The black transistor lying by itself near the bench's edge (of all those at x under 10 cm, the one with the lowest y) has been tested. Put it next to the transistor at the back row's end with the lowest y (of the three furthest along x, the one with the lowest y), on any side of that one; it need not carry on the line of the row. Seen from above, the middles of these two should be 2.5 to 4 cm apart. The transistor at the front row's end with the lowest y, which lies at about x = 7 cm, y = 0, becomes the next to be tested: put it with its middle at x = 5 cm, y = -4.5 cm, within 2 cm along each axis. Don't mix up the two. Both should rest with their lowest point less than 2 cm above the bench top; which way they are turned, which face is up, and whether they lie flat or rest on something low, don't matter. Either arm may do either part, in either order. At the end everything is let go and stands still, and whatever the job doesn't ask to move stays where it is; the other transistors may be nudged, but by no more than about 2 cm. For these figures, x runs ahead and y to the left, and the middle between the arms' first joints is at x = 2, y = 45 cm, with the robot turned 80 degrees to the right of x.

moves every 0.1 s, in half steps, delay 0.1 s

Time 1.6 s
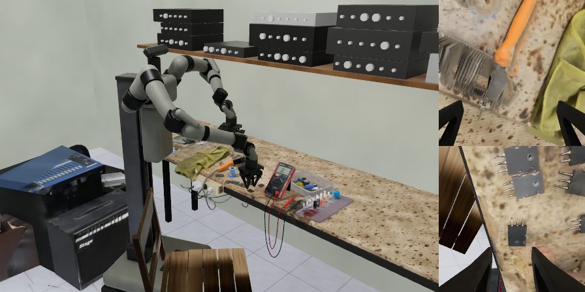C520 R540695658499600500581501558038e461608634 L518669735498600500405498532090e486581804

R504498499
R503496497
R502498499
hold
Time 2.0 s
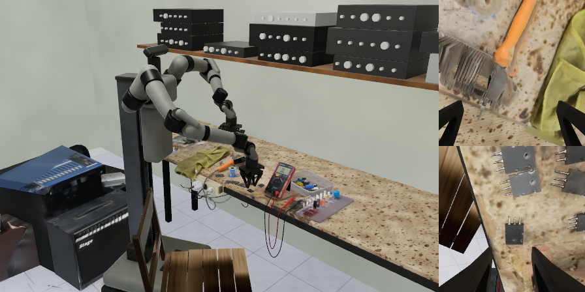C520 R540694658500600500581500558038e461608634 L518669735498600500405498532090e486581804

hold
R499504503
R498506505
R496510508
R496508508
R496508508501500497495
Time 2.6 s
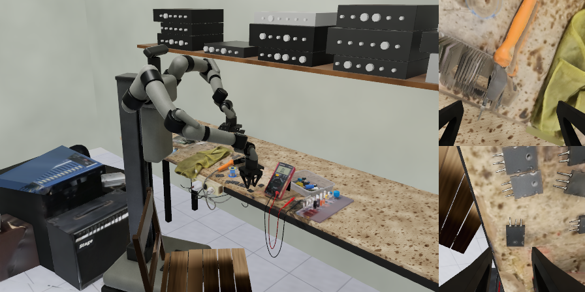C520 R540695659499600500581501559038e461608634 L518669735498600500405498532090e486581804

R498510507501502497495
R496514508
R494514502
R494514502
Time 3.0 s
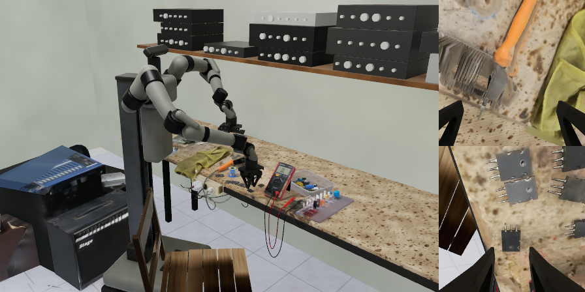C520 R540696660501600501581499559033e461609634 L518669735498600500405498532090e486581804

R498514501
R497518503
R498512505
R497510503
